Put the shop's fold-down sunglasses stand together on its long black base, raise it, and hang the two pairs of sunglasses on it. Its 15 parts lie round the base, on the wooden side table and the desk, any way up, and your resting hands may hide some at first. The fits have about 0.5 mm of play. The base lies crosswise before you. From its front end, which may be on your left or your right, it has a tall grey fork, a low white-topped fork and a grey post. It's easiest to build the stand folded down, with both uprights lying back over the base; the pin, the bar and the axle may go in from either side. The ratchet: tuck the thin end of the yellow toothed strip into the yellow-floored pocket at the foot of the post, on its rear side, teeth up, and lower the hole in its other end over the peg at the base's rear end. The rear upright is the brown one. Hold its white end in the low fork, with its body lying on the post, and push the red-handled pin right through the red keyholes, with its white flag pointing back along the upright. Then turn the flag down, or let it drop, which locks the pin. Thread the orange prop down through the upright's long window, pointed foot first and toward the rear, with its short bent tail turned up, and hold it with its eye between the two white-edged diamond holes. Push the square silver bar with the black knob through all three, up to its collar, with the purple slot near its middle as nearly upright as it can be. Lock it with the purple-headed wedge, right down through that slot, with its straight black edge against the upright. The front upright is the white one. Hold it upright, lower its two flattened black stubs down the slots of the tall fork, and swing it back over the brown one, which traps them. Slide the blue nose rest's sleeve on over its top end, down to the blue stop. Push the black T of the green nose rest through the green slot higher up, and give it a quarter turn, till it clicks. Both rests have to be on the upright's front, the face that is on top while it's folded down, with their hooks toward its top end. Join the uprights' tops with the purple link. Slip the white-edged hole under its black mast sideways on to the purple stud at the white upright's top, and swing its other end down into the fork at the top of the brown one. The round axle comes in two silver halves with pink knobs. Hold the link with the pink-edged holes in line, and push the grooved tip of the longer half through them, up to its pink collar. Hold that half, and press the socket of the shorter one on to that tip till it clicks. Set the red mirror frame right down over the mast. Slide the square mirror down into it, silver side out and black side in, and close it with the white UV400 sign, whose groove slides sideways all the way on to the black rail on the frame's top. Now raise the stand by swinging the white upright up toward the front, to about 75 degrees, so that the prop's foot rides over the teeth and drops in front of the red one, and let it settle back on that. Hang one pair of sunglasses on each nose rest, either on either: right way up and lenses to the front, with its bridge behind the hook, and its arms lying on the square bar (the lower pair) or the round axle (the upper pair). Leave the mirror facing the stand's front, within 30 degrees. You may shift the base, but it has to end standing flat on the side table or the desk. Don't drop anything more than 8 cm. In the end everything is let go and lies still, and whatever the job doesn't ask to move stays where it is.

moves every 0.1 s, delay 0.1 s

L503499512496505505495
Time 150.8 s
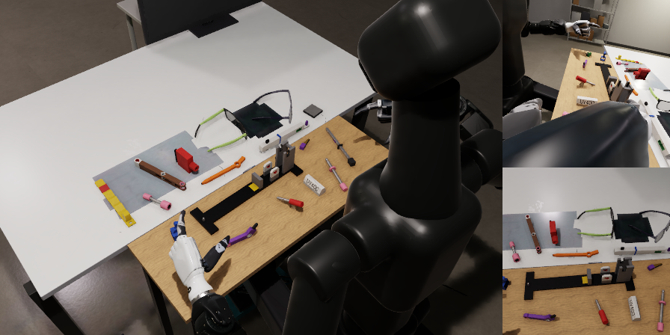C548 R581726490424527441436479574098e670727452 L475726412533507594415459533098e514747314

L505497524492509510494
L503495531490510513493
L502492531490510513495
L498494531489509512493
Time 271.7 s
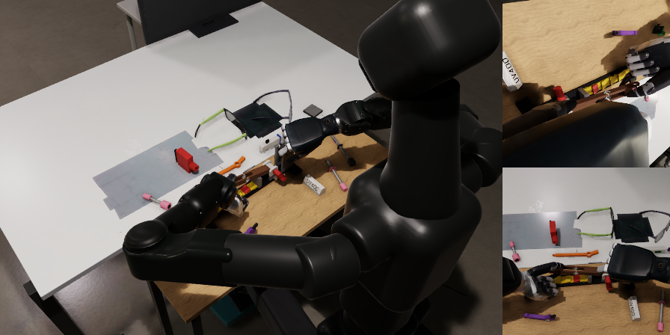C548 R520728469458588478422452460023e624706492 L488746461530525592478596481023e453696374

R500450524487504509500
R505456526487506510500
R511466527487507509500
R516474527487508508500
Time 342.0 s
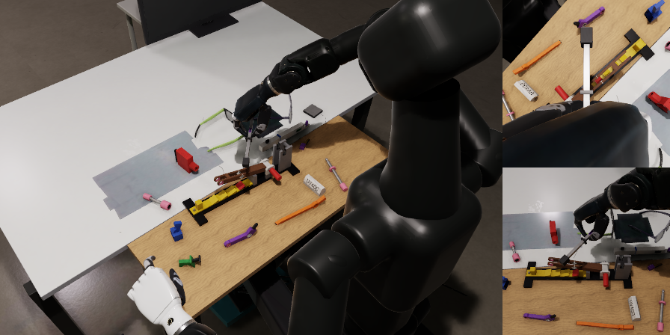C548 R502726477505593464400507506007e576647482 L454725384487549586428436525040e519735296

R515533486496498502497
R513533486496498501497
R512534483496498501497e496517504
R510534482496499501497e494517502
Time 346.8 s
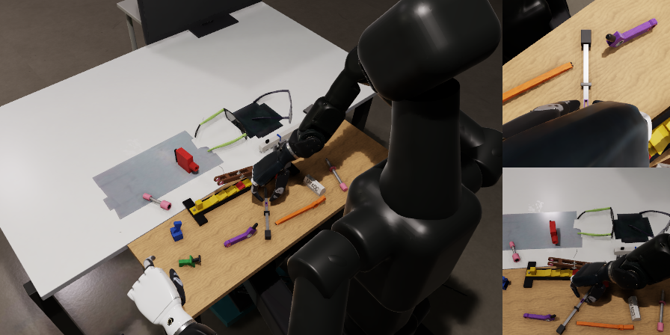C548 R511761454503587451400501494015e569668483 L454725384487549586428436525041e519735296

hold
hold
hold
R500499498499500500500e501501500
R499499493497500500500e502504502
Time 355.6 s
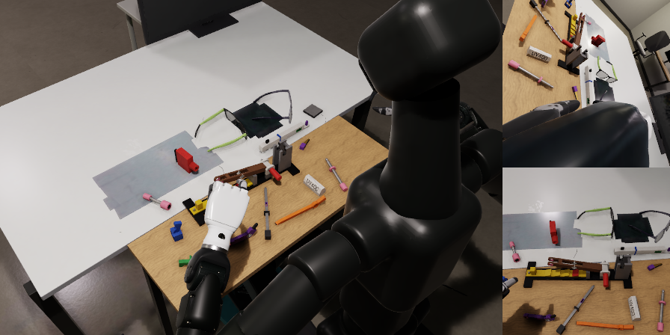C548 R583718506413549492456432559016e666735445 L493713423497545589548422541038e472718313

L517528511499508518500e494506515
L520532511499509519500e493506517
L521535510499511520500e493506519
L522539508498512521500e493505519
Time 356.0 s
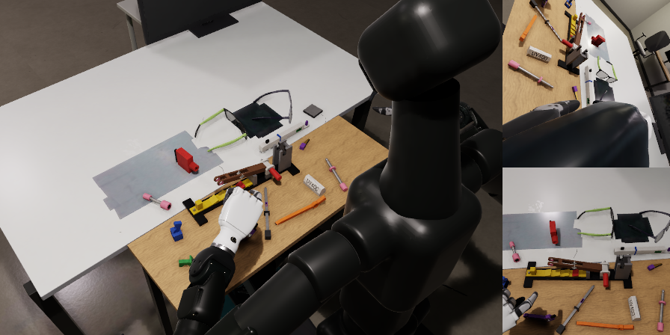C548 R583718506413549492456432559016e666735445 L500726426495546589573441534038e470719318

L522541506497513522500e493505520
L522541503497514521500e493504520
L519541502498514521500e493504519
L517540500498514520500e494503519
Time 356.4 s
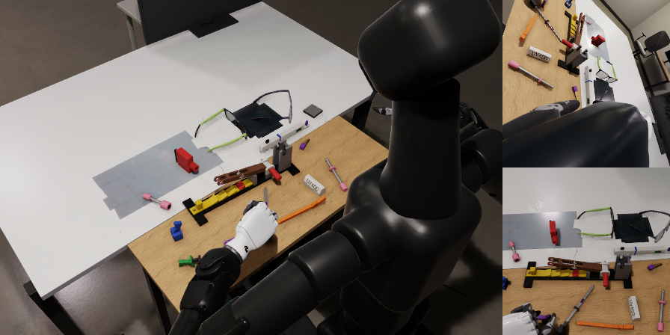C548 R583718506413549492456432559016e666735445 L508746426496548588595474519038e466720325

L515536498497513518500e494502517
L511532497497511516500e495502515
L509526498498510513500e496502513
L507519499499508509500e498502510
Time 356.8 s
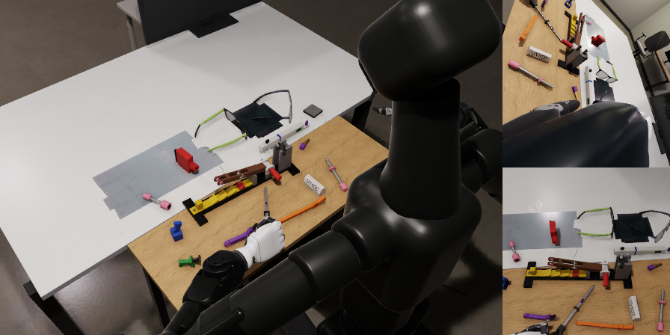C548 R583718506413549492456432559016e666735445 L511758424498551586600497505038e465720330

L505511500500505505500e499502507
L503505501e500502504
L502501501
L502500502
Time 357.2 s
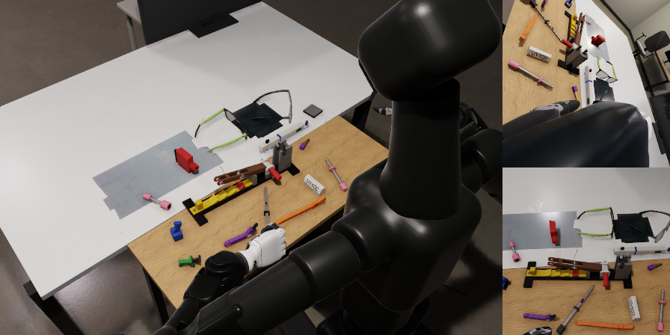C548 R583718506413549492456432559016e666735445 L511760424498551586600500502038e464720331

L502500502
L502500502
L502500502
L502501501
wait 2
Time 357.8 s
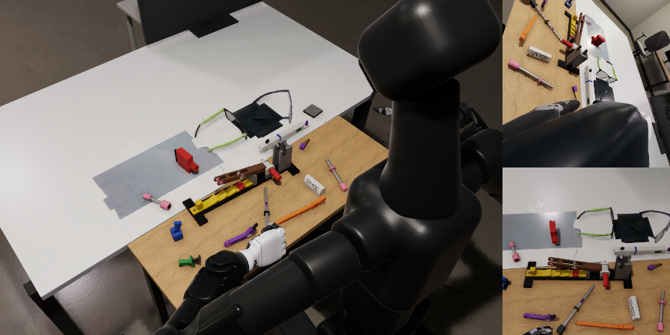C548 R583718506413549492456432559016e666735445 L512760424499551586600500502038e464720332

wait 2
L500504504
L500507508
L500507510
L501503507e496498510
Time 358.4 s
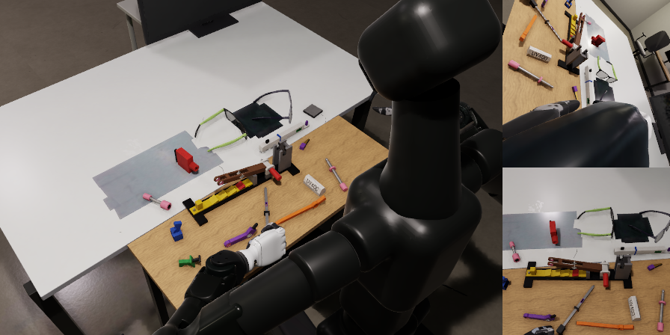C548 R583718506413549492456432559016e666735445 L512762427499551586600500501038e464721334

L501503506e495496509
L498504506
L497505506
L499504506
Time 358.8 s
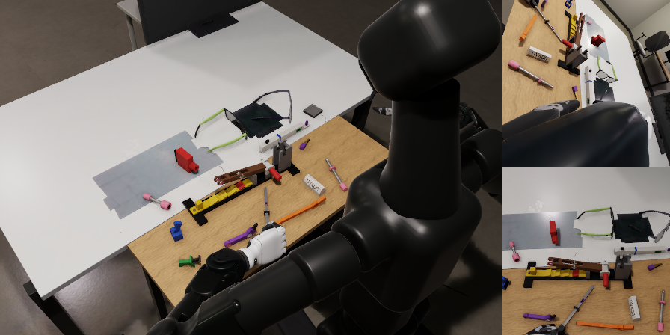C548 R583718506413549492456432559016e666735445 L512764428499551586600500501038e464722336

L500504506
L500502504
L501500502e497497504
Le496496503
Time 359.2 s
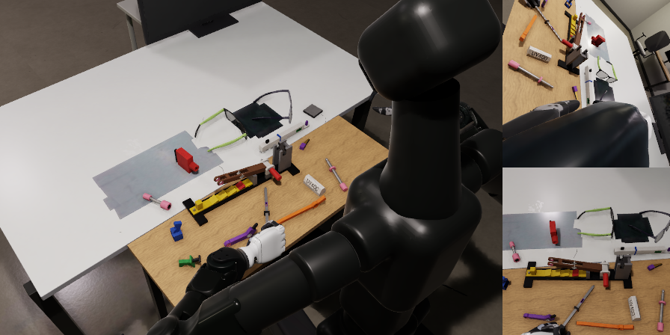C548 R583718506413549492456432559016e666735445 L512765430499550586600500501038e464723338

L498500500
L497500500
L497500500
L497500500
L498500500
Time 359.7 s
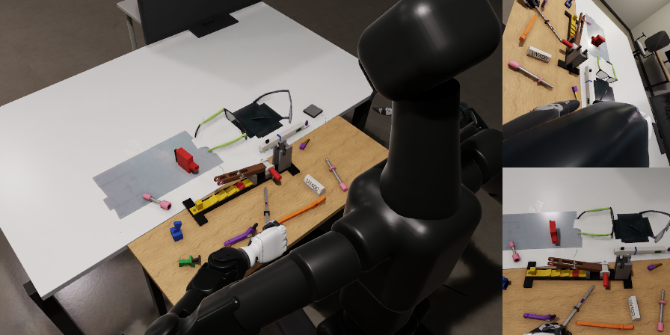C548 R583718506413549492456432559016e666735445 L513765430500550587600500501038e464722339

L498500500
hold
L499500500500499500465
L500500499500500500465
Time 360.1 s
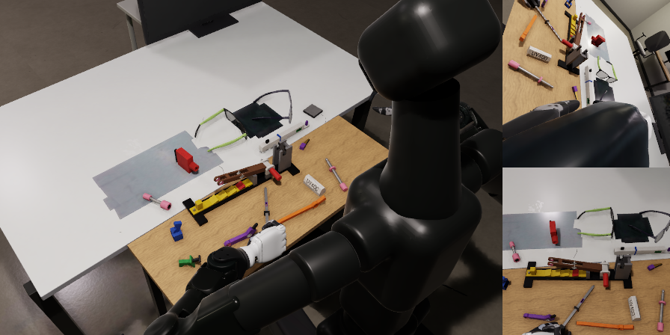C548 R583718506413549492456432559016e666735445 L512765430499550587600500501014e463722339

L501500499500500500491
L500500500500500500490
L500500500500500500490
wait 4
L498477502501499499490
L496454504501498499490
L489444514505493496490
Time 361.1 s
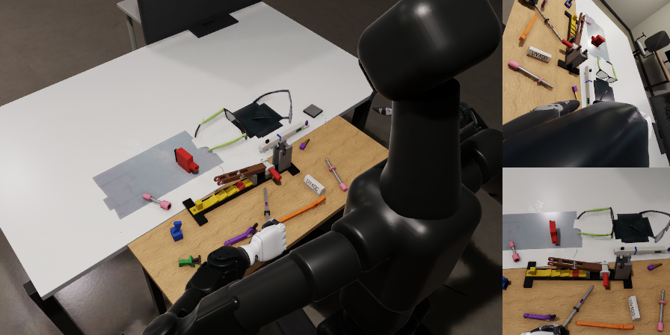C548 R583718506413549492456432559016e666735445 L512758430498552585600497504015e462720339

L483444524509488493490
L481450525509486491490e491485507
L482451523508487489490e491485508
L480452519507488490490
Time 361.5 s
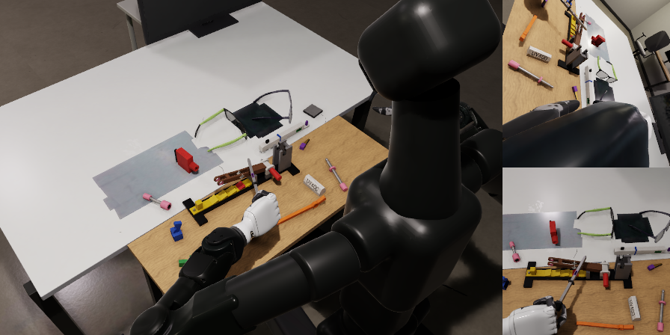C548 R583718506413549492456432559016e666735445 L505739439488545589596483521015e459714340

L481452517507488489490
L481452513507488488490
L481453511507488488490
L480456507506488487490
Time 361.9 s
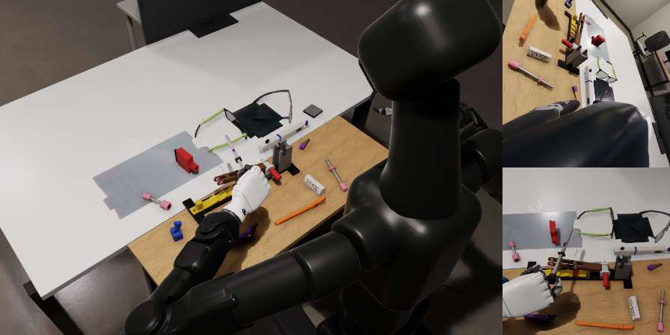C548 R583718506413549492456432559016e666735445 L497721444480541589586464536015e457711341

L480458504506489486490
L481462500505490486490
L480464498504490486490
L480468496504490485490
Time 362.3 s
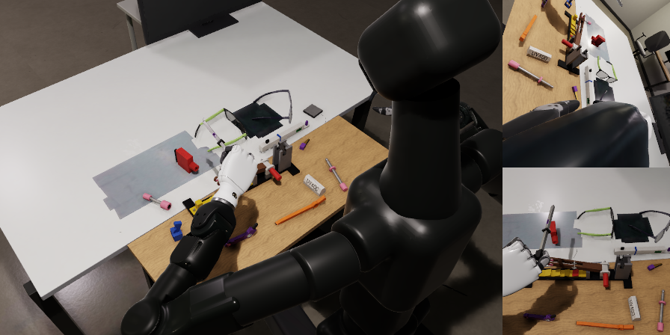C548 R583718506413549492456432559016e666735445 L489705445475542588567442546015e456709339

L481471494504491485490e504507493
L482476491503492484490e507511491
L483480489502492483490
L484486487502492482490
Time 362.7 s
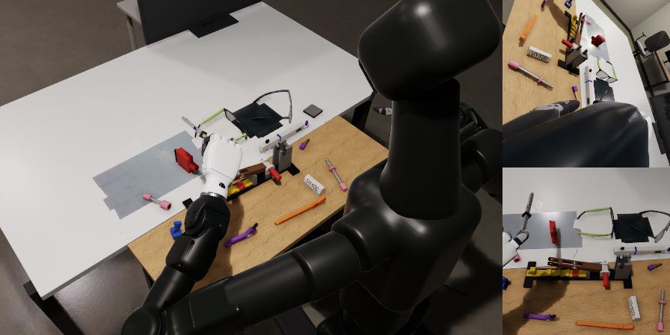C548 R583718506413549492456432559016e666735445 L482696442475544586549429551015e457709336

L484488486502493483490e509514489
L483493484501494483490e512518487
L484496484502494481490
L485502482501494481490
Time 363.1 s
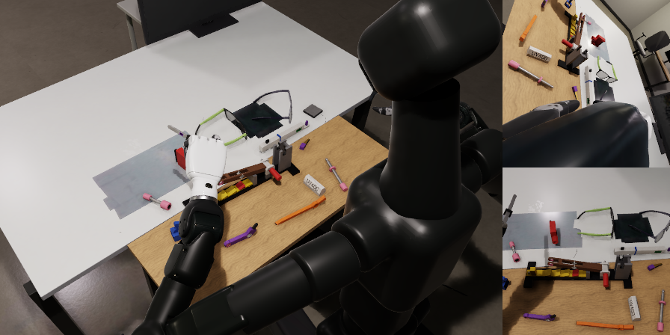C548 R583718506413549492456432559016e666735445 L475692436480549585522418553015e461713330

L484506481500494482490
L483510480500494482490e521525483
L482512478501493482490e526531484
L484516477502493480490
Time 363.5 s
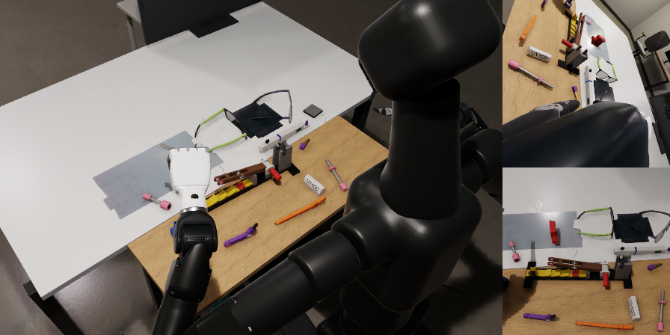C548 R583718506413549492456432559016e666735445 L470693429485552584501415553015e466718324

L484520475501494479490
L483522473502493481490e535528479
L482525471502491482490e540532482
L489519481501494486490
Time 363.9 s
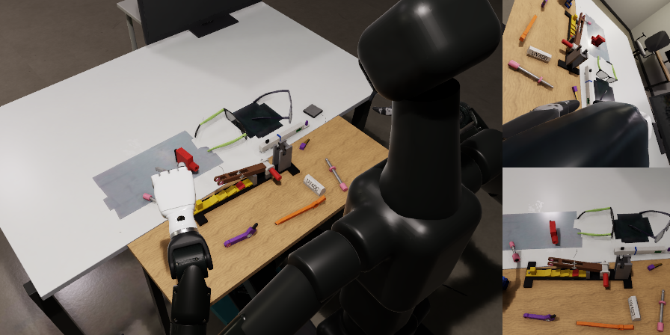C548 R583718506413549492456432559016e666735445 L464700420491553584475417550015e476726316

L490519481501494488490
L489520476502494487490e534520487
L490521477502494488490e534522491
L490522475502492488490
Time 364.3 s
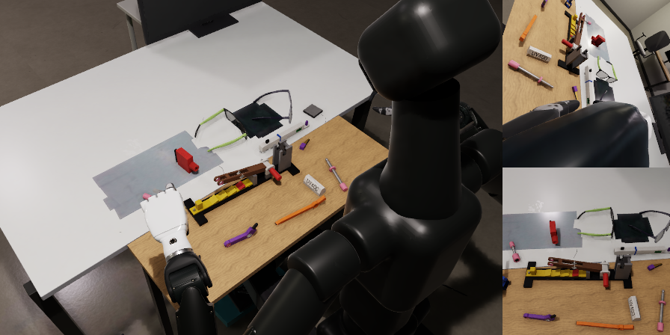C548 R583718506413549492456432559016e666735445 L460706412494553584460421547015e487732311

L491523472502492488490
L490523471502492488490
L491523470502492489490e539512487
L492523468503491490490e541512489
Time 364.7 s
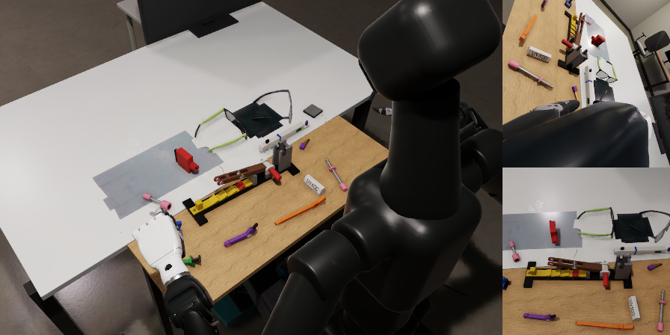C548 R583718506413549492456432559016e666735445 L456714401493551586444427539015e501736305

L494523469503491490490
L496517478502493493490
L497513481501494495490
L498511482502495495490
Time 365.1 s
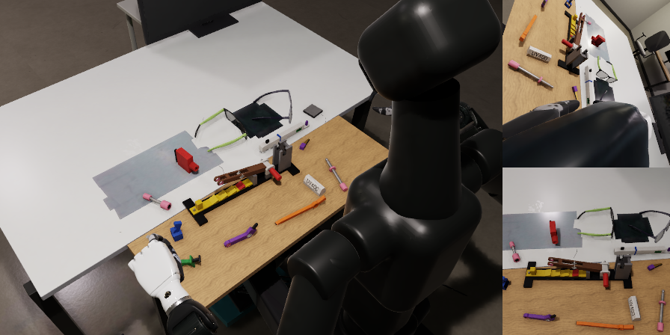C548 R583718506413549492456432559016e666735445 L455719393490550586436431533015e510738302

L498511482502495495490
L498510485501496496490
L499507488501496497490
L499505490501497498490
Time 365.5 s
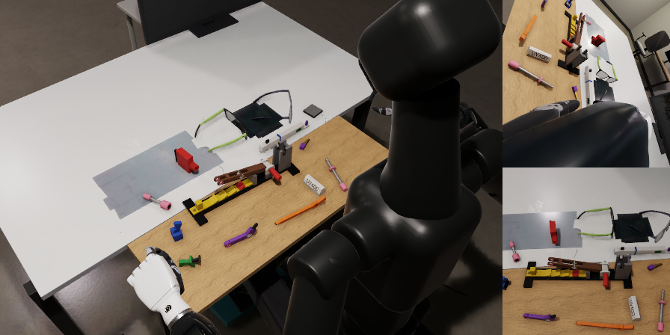C548 R583718506413549492456432559016e666735445 L454722388489550586431434529015e515738300

L500505491501497498490
L499505492501497498490
L499505492501497498490
L499504492502498498490
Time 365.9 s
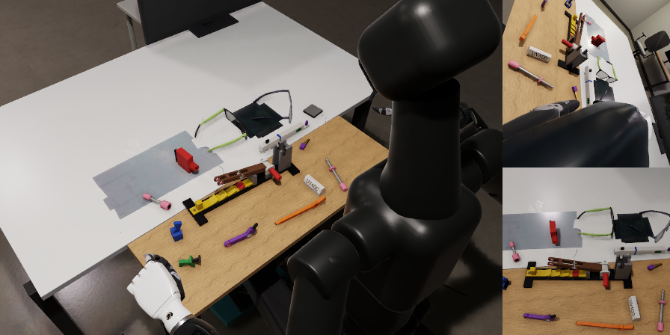C548 R583718506413549492456432559016e666735445 L454724385487549586429435527015e518738299

L500503494
L499502497
L500501498
hold
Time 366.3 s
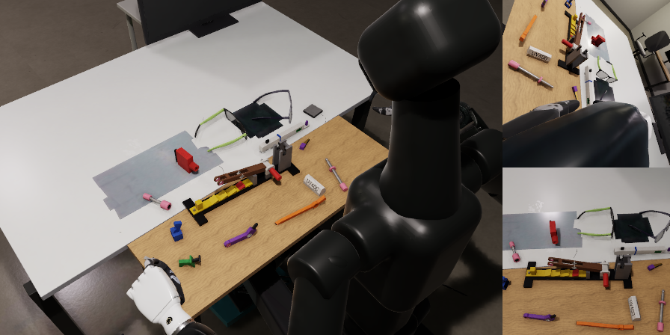C548 R583718506413549492456432559016e666735445 L454725384487549586428436526015e520738299

hold
hold
hold
hold
hold
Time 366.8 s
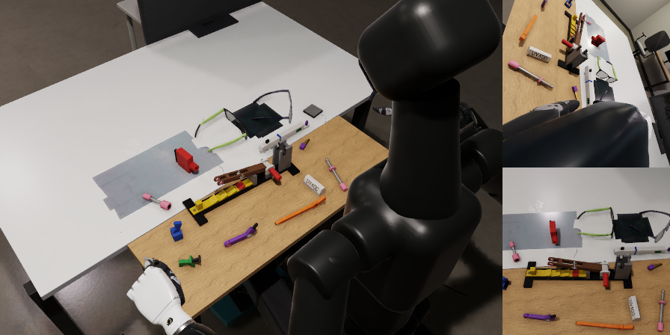C548 R583718506413549492456432559016e666735445 L454725384487548587428436525015e520738299

hold
R500500500500500500511
R500500500500500500511
R500500500500500500507
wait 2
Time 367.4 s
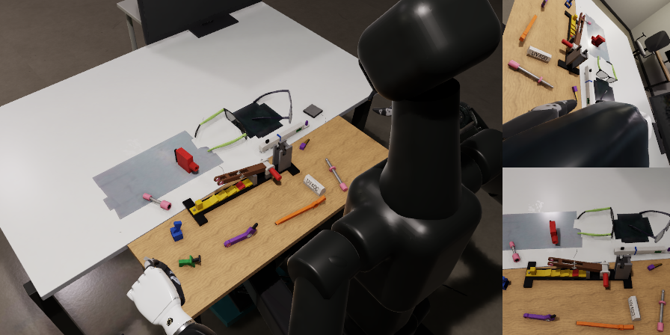C548 R583718506413549492456432559023e666735446 L454725384487548587428436525015e520738299

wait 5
R498499499500499501500e499500500
R493498497500498502500e498500503
R486496494499496503500e496500506
R479494490499493505500e494500510
R472490487498491507500e492499513
R467489483497490507500e490498517
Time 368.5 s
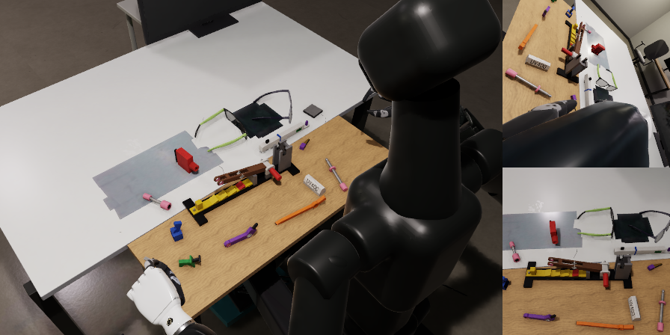C548 R576717502411543483456431557023e664735448 L454725384487548587428436525015e520738299

R463486479497488508500e489497520
R461485475497486509500e487496522
R460485472496486509500e485495524
R459484468494485509500e484494525
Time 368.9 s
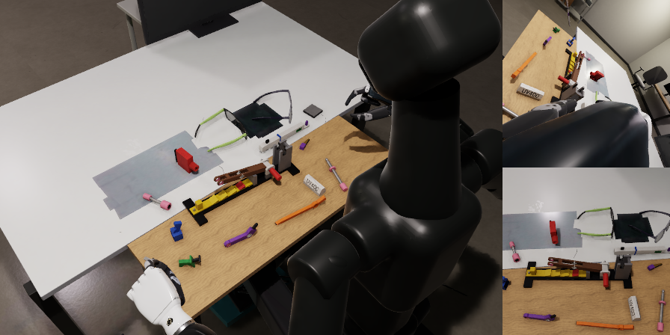C548 R561712492411531466454430554023e659734455 L454725384487548587428436525015e520738299

R459484465493484508500e482492527
R461486464492484507500e481490528
R464488463491485505500e480488529
R467491462491485503500e480486529
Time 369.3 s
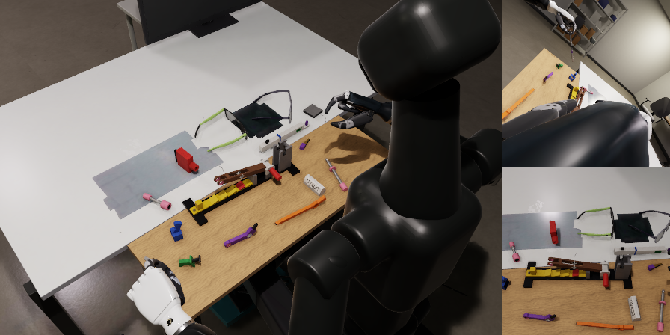C548 R546708477418516444450433554023e653731465 L454725384487548587428436525015e520738299

R470494462490485502500e479484529
R472498463489487499500e479482529
R475502464490488497500e479480528
R480507465490489494500e479478527
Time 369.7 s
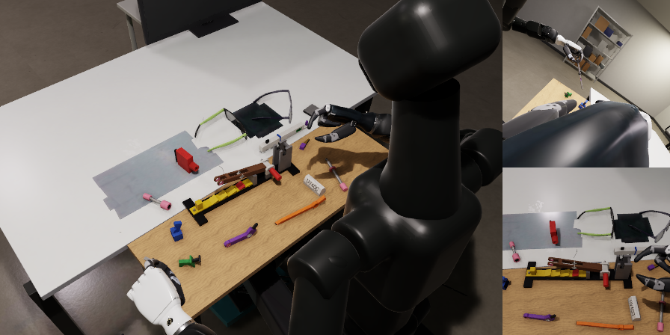C548 R535709462430505429440443556023e646725475 L454725384487548587428436525015e520738299

R483512469490491492500e480476526
R487517472492492490500e480474525
R490521477493494488500e481473523
R494526482494496486500e482472522
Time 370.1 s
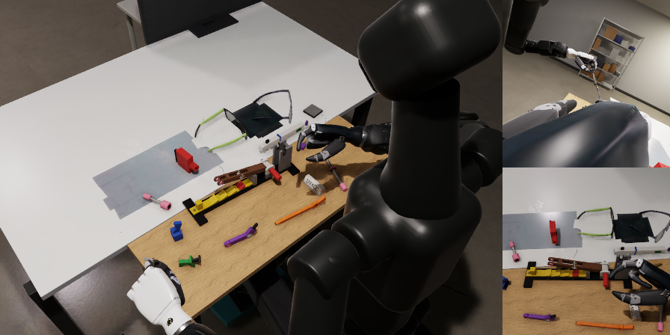C548 R530716450438502422428461557023e638716484 L454725384487548587428436525015e520738299

R499530486496498484500e483471520
R503531491498500483500e484470518
R507532496499501483500e485470516
R510534501501502483500e486471514
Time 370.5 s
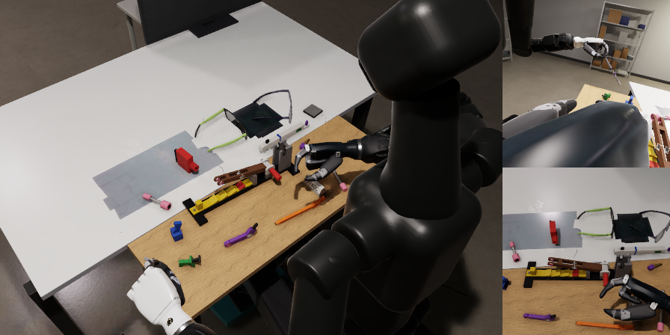C548 R532730446439510421421484559023e632706490 L454725384487548587428436525015e520738299

R514534506502504483500e487471513
R517532509503504483500e489472511
R519529512505504483500e490473509
R520526516506505485500e491475508
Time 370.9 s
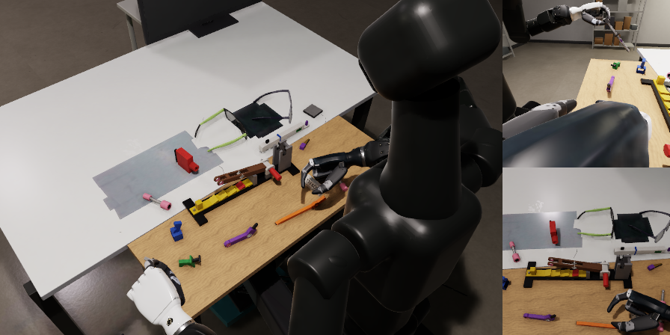C548 R539745449439527426423502564023e628697494 L454725384487548587428436525015e520738299

R521523517506505486500e493476506
R521520517505505487500e494479505
R520516517506505489500e495481504
R518512516506504491500e496484503
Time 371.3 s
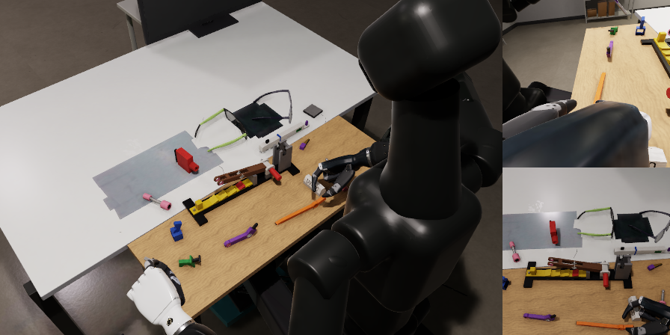C548 R548755456440545434430511571023e626689496 L454725384487548587428436525015e520738299

R514509513504503493500e497487502
R510506510503502495500e498490502
R506503507502502497500e498494501
R502500504e499496501
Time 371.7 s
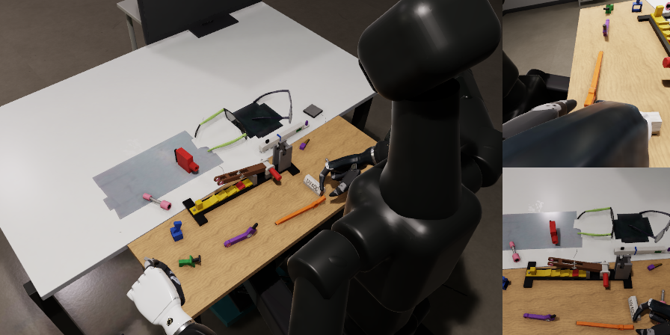C548 R552758459441550437433514573023e625686497 L454725384487548587428436525015e520738299

hold
hold
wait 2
R497504498
R495508495
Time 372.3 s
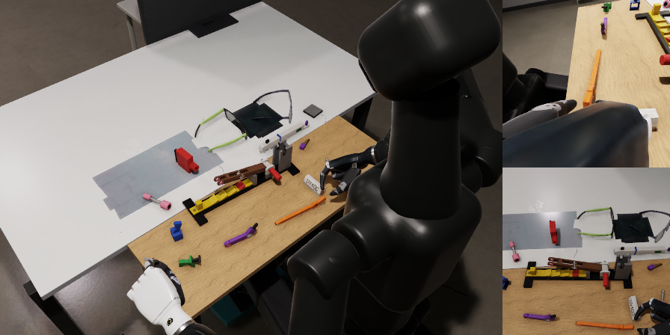C548 R552758459441551438434513574023e623686497 L454725384487548587428436525015e520738299

R494509493
R496508494e485503501
R496507496e485501501
R494505496
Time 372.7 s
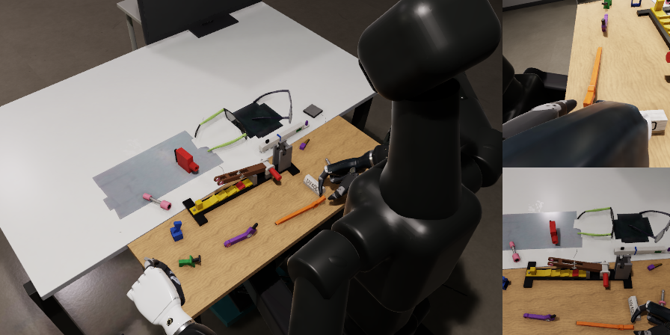C548 R551761457441551437434514574023e620688497 L454725384487548587428436525015e520738299

R493505496
R495506495
R496506496
R498504497
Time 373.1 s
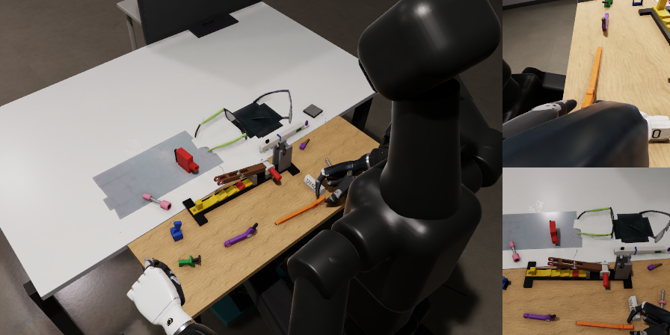C548 R549763456441551437433513573023e617689497 L454725384487548587428436525015e520738299

R499502499
hold
hold
R499501500500500500473
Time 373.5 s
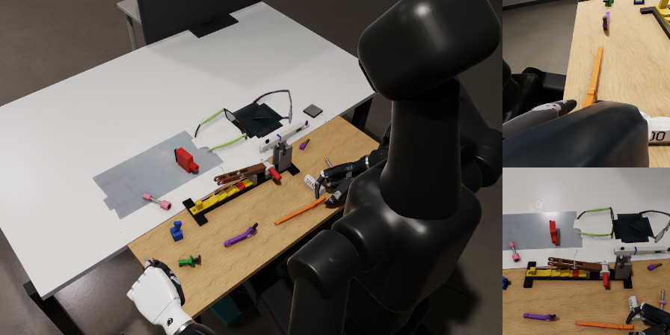C548 R549763456441551437433513573016e617690497 L454725384487548587428436525015e520738299

R500501500500500500473
R500500500500500500495
R500500500500500500495
R500500500500500500495
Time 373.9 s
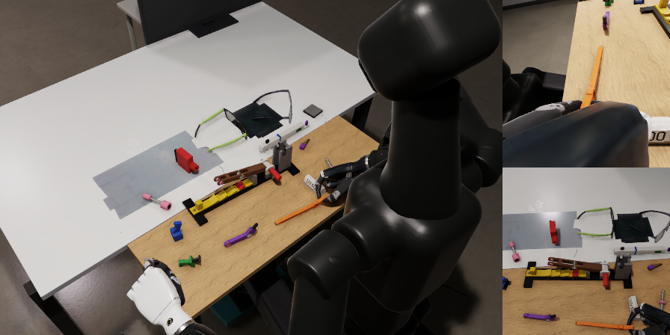C548 R549763456441551437433513573009e617687497 L454725384487548587428436525015e520738299

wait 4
R500479500
R500458500499499499495
R493444508502496499495
R488442516504494499495
R481445527508494498495e485420494
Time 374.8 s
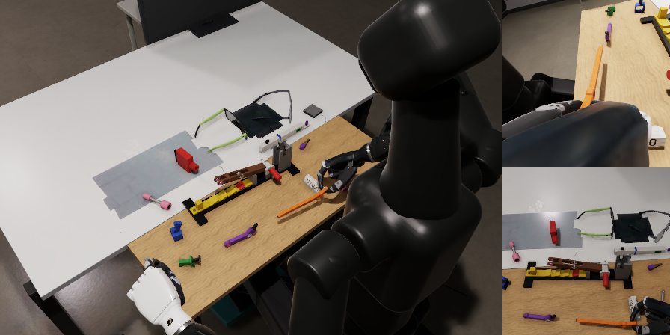C548 R548746457447554434432519570009e615670497 L454725384487548587428436525015e520738299

R477449534511494496495e478418488
R469452538514493496495
R466454537515494496495
R467458536513497495495e473443476
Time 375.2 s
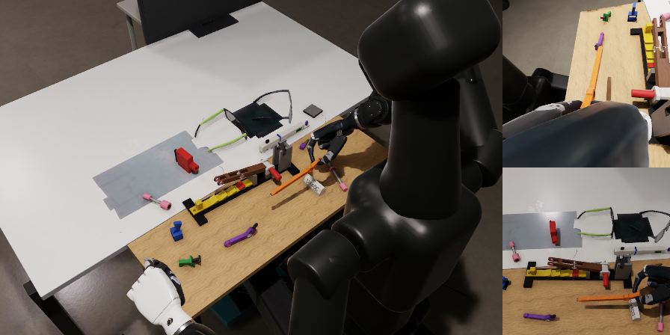C548 R541733469456565438429517568009e609648493 L454725384487548587428436525015e520738299

R467460533512498496496e470448473
R463460532512499497496
R461462529511500496496
R467484522508501497496e464481479
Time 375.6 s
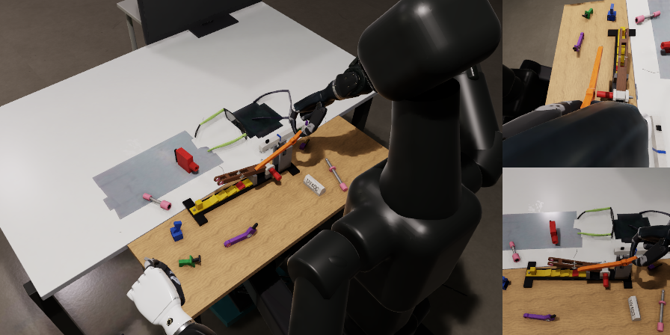C548 R529720482461575447430514570009e599634485 L454725384487548587428436525015e520738299

R473502514506501498496e464494485
R482513509504501497496
R489511504502500498496
R495512500
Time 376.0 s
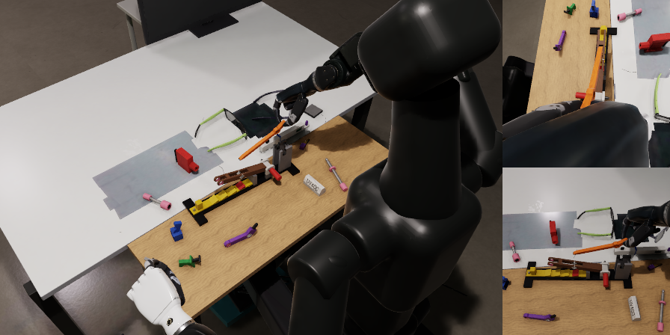C548 R520722487462579452432511572009e589632481 L454725384487548587428436525015e520738299

R498513499e489505498
R499513499e489505498
R498511498
R498509498
